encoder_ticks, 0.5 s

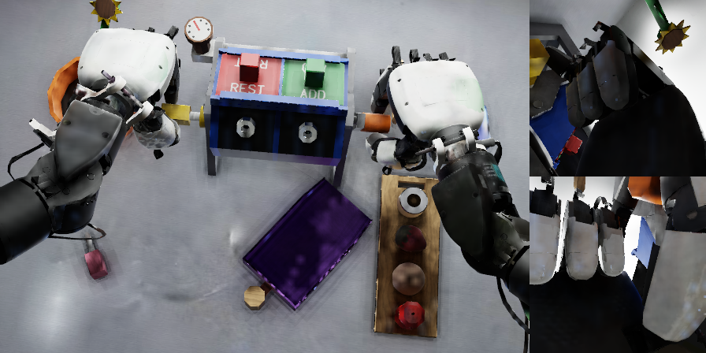R joints -35 -74 74 52 32 -93, 538 -77 73, 9 77 -63, -99 -2 -17, 20, tips 44 96 67, 46 50 72, 27 74 5, 40 74 -9, 51 73 -27. L joints 28 -65 70 -92 -31 134, 521 166 85, 5 -70 -71, 100 7 0, 17, tips 36 -94 68, 35 -50 69, 12 -75 5, 24 -76 -10, 38 -78 -26. Camera 229 24 890, 27 3 -96, 11 -99 0
1651,1202,2892,2636,2410,991,20,44,96,67,46,50,72,27,74,5,40,74,-9,51,73,-27,2362,1306,2843,1003,1700,3569,17,36,-94,68,35,-50,69,12,-75,5,24,-76,-10,38,-78,-26

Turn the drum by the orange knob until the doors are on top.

1675,1194,2920,2646,2382,975,0,44,96,67,46,50,72,27,74,5,40,74,-9,51,73,-27,2362,1306,2843,1003,1700,3569,0,36,-94,68,35,-50,69,12,-75,5,24,-76,-10,38,-78,-26
